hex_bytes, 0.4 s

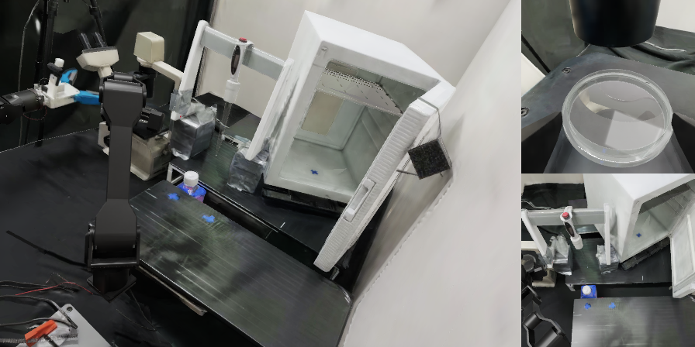R -236 569 1045, 14 39 91, 99 -1 -14, 82. Camera 616, 16 54 83, 96 -28 0

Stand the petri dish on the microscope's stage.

80780B8647F08037FE197
